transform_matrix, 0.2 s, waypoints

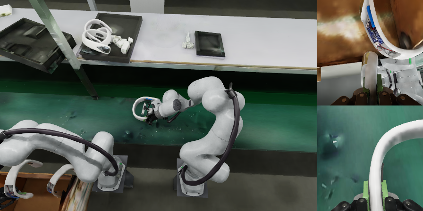R 333 70 85, 5 62 -79, 100 -8 0, 18. L -201 703 149, 7 -78 -62, 99 2 10, 11. Camera -171 -46 1211, 49 2 -87, 5 -100 1
right matrix: 0.062 0.997 0.047 0.333 0.784 -0.078 0.616 0.070 0.618 -0.001 -0.787 0.085; gripper: 0.018
left matrix: 0.068 0.995 0.075 -0.201 0.621 0.017 -0.784 0.703 -0.781 0.100 -0.616 0.149; gripper: 0.011

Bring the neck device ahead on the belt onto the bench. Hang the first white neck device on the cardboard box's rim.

right matrix: 0.049 0.998 0.036 0.327 0.785 -0.061 0.616 0.069 0.617 -0.002 -0.787 0.076; gripper: 0.000
left matrix: 0.065 0.995 0.077 -0.198 0.623 0.020 -0.782 0.702 -0.780 0.099 -0.618 0.131; gripper: 0.000
